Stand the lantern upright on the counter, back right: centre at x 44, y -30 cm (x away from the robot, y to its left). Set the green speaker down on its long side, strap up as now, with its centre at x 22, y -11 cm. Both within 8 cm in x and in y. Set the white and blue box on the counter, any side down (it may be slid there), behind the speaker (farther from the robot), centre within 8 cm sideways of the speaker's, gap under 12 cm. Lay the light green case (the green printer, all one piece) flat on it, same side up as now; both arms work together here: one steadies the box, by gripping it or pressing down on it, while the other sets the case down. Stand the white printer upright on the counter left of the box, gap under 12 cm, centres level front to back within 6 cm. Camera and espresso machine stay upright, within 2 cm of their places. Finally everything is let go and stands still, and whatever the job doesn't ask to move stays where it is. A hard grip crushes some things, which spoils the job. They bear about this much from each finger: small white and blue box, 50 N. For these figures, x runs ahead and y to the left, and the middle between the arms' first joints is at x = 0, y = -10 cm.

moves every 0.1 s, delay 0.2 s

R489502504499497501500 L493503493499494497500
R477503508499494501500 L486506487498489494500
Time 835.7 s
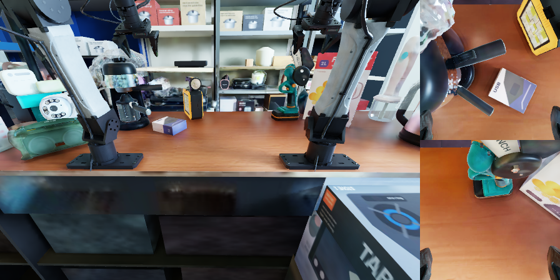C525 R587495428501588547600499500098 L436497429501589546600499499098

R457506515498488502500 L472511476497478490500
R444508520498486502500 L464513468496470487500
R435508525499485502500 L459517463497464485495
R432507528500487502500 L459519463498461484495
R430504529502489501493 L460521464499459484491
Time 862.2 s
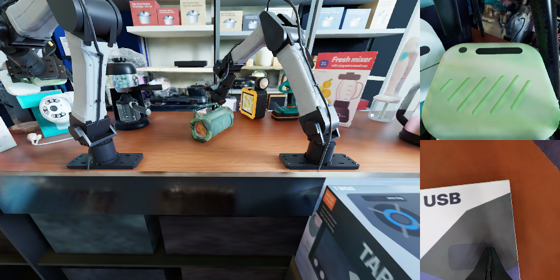C525 R501559468462589526563505578000 L350516414455548575585498552090

R519492515502502493500 L503493499502502502490
R513479513503502493500 L503493499
R508467513504502495500 L502495499
R502461515506502497500 L501497499
R496456517509501501500
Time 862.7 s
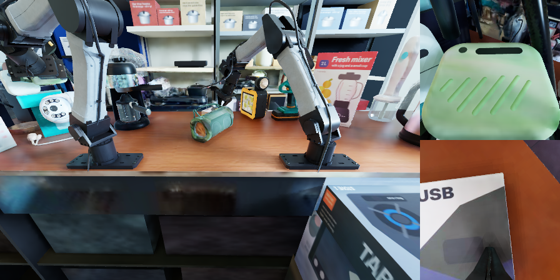C525 R510559470468592520563505577000 L351514414456546577586499551090

R492460517510500503500
R491466515509500503500
R492469514509500503500
R491470514509500503500
R492471514509500503500
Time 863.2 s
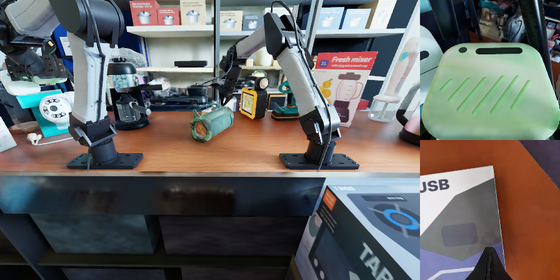C525 R512555470472594519565504576000 L351514414456546577586499550090

R492471514509500503500
R493475511507500502500
R494482506505500502500
R495487503504500501500
R498492500
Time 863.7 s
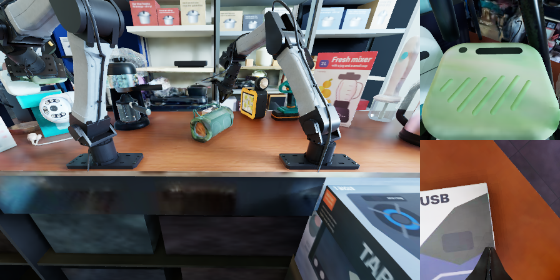C525 R511550474470592524565501576000 L351514414456546577586499550090

R499492501
R499492500
R498492500
R499494500
R499497499
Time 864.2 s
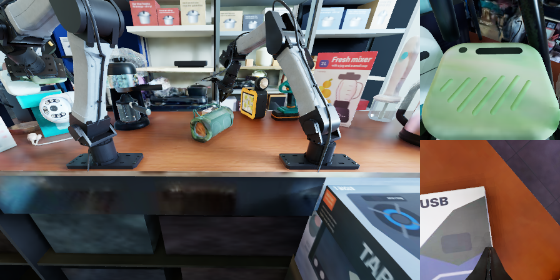C525 R511549474470592526565500576000 L351514414456546577586499550090

R499501498
R499504498
R500504498
R500504498
R500504498
R500504498
R500504498
R499503499
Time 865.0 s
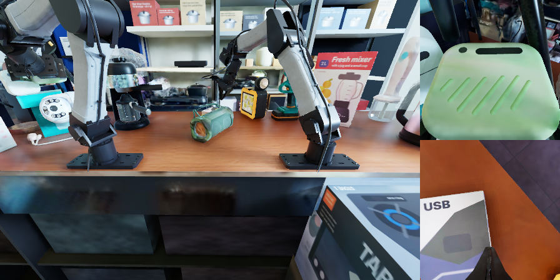C525 R511547475469591527565499576000 L351514414456546577586499550090

hold
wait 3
R502501499502506501500 L505499491499499500490
R503500497505512502500 L509497481499498500490
R507499491510522505500 L521489471498496501490
R508493489515529509500 L532485468496495502490
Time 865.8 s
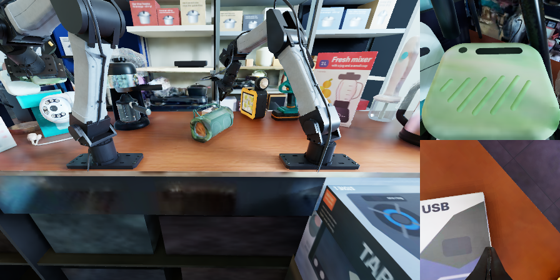C525 R510549475469590530567498574000 L352514412455547576586498551090

R513494486515535514500 L549478472493499504490
R517499486515538518500 L558472476490503505490
R520507486512537521500 L564470485488511507490
R521512486510535523500 L565471492487518509490
R519511489506529520500 L567476503489529509490
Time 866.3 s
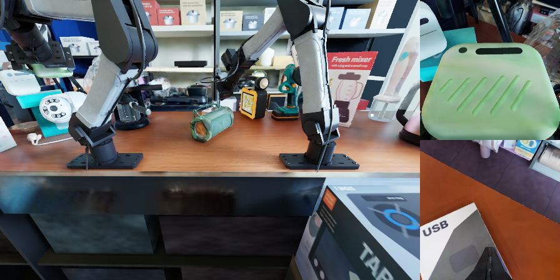C525 R511547471469572562589498546000 L373505399455554571584501554090

R516509492504523517500 L567482508490536509490
R511503497502515511500 L563485513495541510490
R508500499501509506500 L561488515499544509490
R505497501500505502500 L557492517501545507490
R504496501501503501500 L555495518502546504490
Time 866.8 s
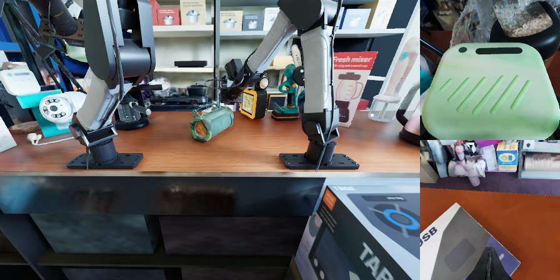C525 R515551468474559576597517520000 L403494400481559579598515513090

R503496501 L552500520501546501490
R503497501 L549504522499546499490
R502498500 L549508526497546498490
L549507529497546498490
L553511534496545498490
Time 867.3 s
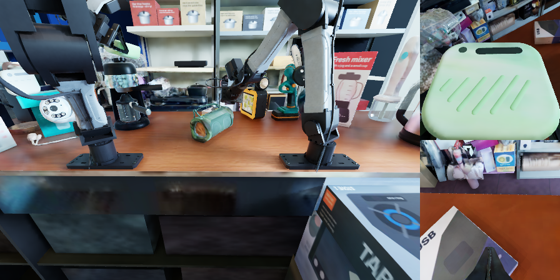C525 R516550468475558578597519517000 L425492407528557577586521453090

L557514538496545499490
L560521543495542500490
L562525546495538501490
L560531549494531500490
L557536551493525500490
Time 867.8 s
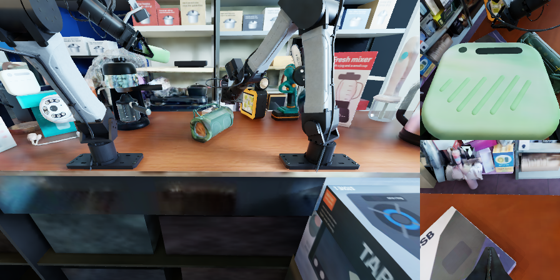C525 R516550468476558578597518516000 L447496424566561543543516411090

L553536550493520498490
L552537550493516496490
L549539548494513494490
L547539546494511493490
L538532534494508493490
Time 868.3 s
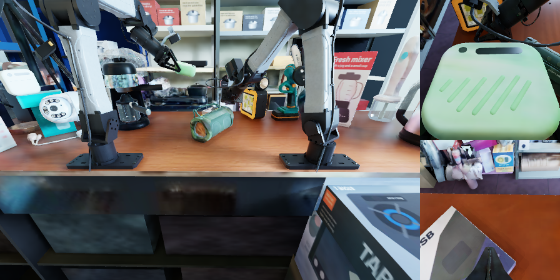C525 R516550468476558578597518516000 L468510448575564517515509402090

L531525524495507493490
L521514510496505494490
L515507502497504495490
L511505497496503496490
L510505496496503497490
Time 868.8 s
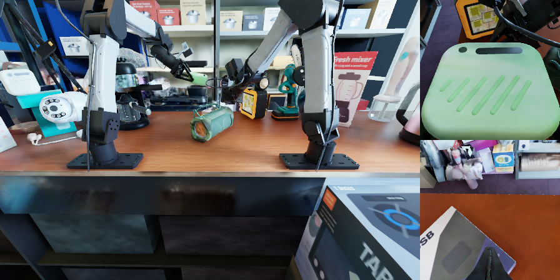C525 R516550468476558578597518516000 L478520462579561510508506401090

L510507496496502497490
L510509495496502498490
L508509496496502498490
L504509496496501499490
L501508497497500500490
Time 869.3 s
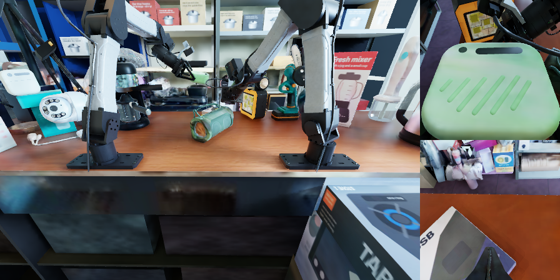C525 R516550468476558578597518516000 L480519462580559509506506400090

L500505498
L499505498
L499504498
L499503498
hold
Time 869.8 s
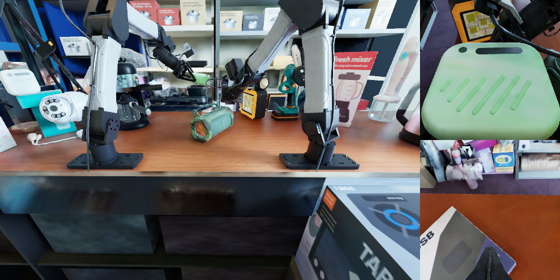C525 R516550468476558578597518516000 L481521462581559507506503400090

hold
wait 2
R500503500500497496500
R499507501501493492500
R499510501501490489500
R499514501500488487500
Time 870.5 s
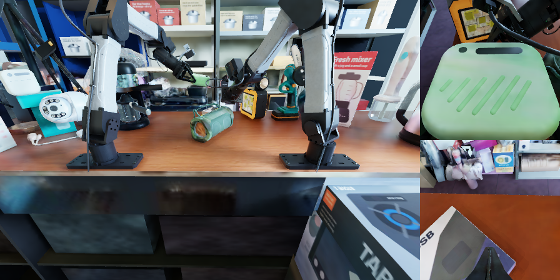C525 R516550468476558578597517517000 L481522461581559506506502400090

R499519500499488486500
R500523501499488486500
R500527501498491490500 L504509505500502499490
R501530501497494493500 L508520510500503498490
R501532499496496495500 L518539517498507494490
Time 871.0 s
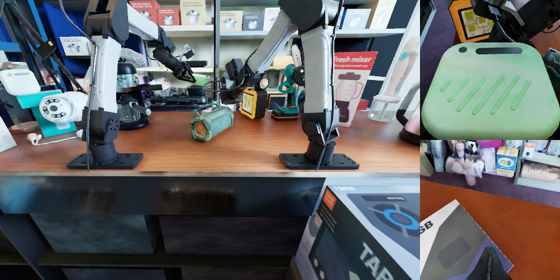C525 R515551468474558577595503530000 L481522461581559506506503400090

R503534498495498496500 L526553520495510490490
R503534498495499497500 L532550515495511489490
R503534498495499498500 L535534511497511488490
R503529498495499498500 L529512507501508489490
R503525498495499498500 L522503506503506491490
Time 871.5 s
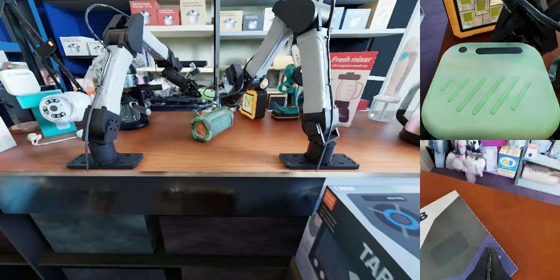C525 R515556468473558577594499533000 L488542467585553497498496400090

R503520499496499498500 L511505505502503494490
R503519499496499498500 L506512505500502496490
R503520498496499498500 L503518503499501497490
R504520498496499498500 L502522501
R504517499496500498500 L501525499497501499490
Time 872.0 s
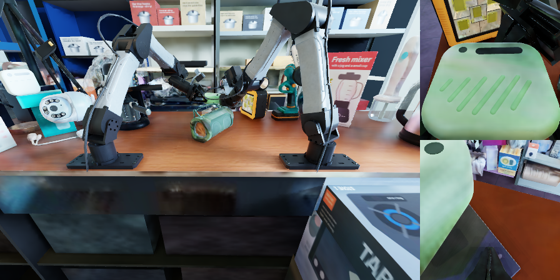C525 R515558468473558577594499533000 L495546469588547493492500400090

R504516498496500498500 L500527497496501499490
R504514498496500498500 L500522497496501500490
R504514498496500498500 L500515497496501500490
R504513498496500498500 L500509498
R504513498496500498500 L500507498
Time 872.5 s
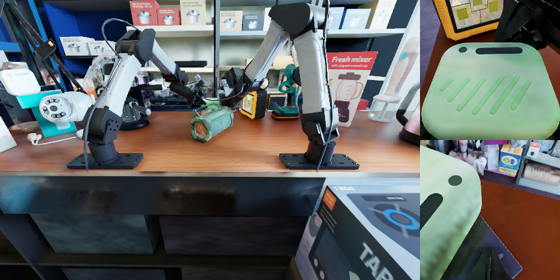C525 R514559468472558576594499534000 L495553469588546493492500400090

R504513498496500498500 L500507498
R504513498496501498500 L500507498
R504513498497501498500 L500506498498500499514
R504513498497501498500 L500502499499500499508
R504513497496501498500 L500500500500500499507
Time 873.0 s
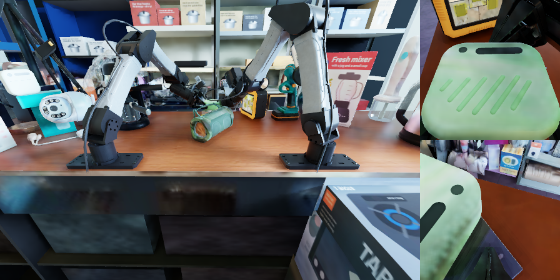C525 R514559468472558576594500535000 L495554469588546492492499400090

R504514497496501498500
R504513497496501498500 L499503501
R504513497496501498500 L499503502
R504513497496501498500 L498503501
R504513497496501498500 L498503501
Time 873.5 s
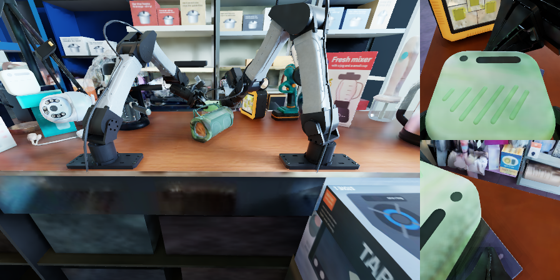C525 R514559468472558576594500535000 L495554469589544491491499400097

R504513497496501498500 L498503500
R504513497496501498500 L499503501
R504513497496501498500 L499501501
R504513497496501498500
R504513497497501498500
R504513497496501498500
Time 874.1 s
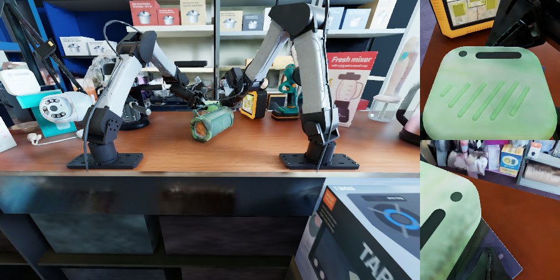C525 R514559468472558576594500535000 L495555469589545492491499400097

R504514497496501498500
R504513497496501498500
R504513497496501498500
R504513497496501498500
R504513497496501498500
R504513497496501498500
R504513497496501498500
R504513497496501498500 L503489505
R504513497496501498500 L507480509
R504513497496501498500 L505468510
R504513497496501498500 L503464508
R504512498497501498500 L493466505
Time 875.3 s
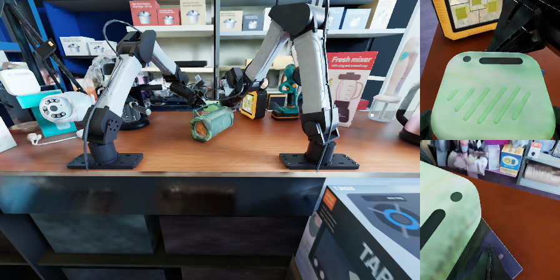C525 R514559468472558576594500535000 L495552470589546492492498400097

R503512498497501498500 L484464506
R500501503497501498500 L479460506506500501500
R496489508497501498500 L473457508510499502500
R495476509 L467449498519497511500
R497466507 L463441489526496520500
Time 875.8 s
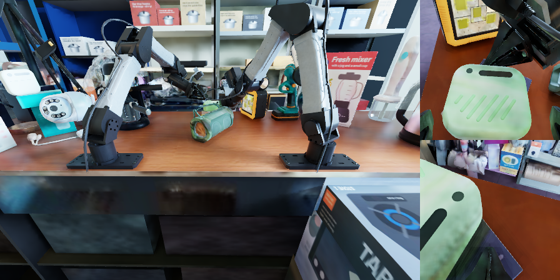C525 R514559469473560575594499535000 L491543469587548489493491401097

R497460506503501502500 L453436474530495526500
R497455506505501503500 L445443466530493529500
R496456507506501504500 L437457462529491529500
R495457509508501505500 L433465462527489528500
R494450505508504509500 L431469463527488526500
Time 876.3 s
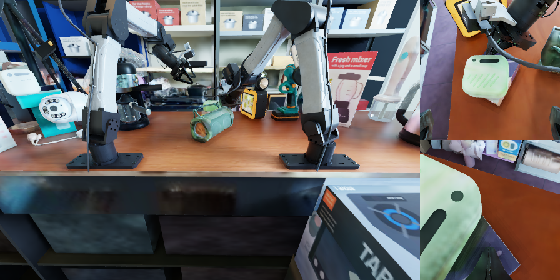C525 R515558468476568569594497535000 L476520460573567512498521402097

R494442500507507513500 L430468464528487523500
R494432491506509517514 L429469464528484520500
R494425485506511519511 L428470464527481518500
R496426477506511516540 L426475464524476515500
R497432470506510512532 L425480465521472513500
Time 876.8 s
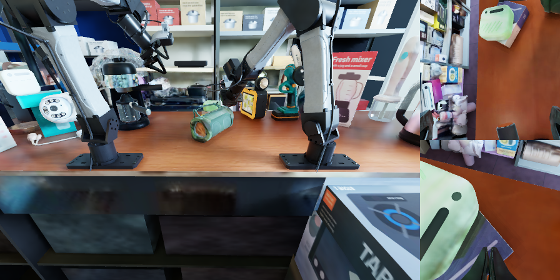C525 R516552465477569569596503529008 L450504442548572551505556417097

R501440467506508506540 L424488467515465508500
R505445467507507501535 L424494468511460504500
R507449471508505499540 L427501472507457498500
R508452473509504497525 L429506475505455494500
R509456475509503496511 L433511479504455490500
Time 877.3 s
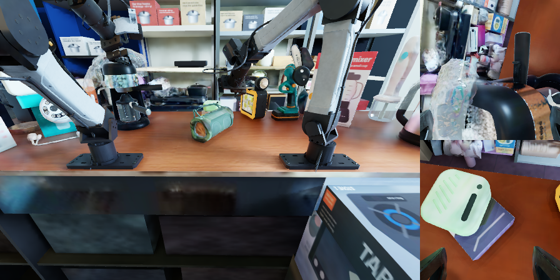C525 R517537452478570568597508523080 L421494426511555583528578444097

R509457475509502496500 L435511479505455488500
R507462485510502499500 L436512480508455486500
R504466495510502502500 L437513480510456485500
R503472499508503503500 L440515481513457484500
R502475499507502503500 L441516481516458484500
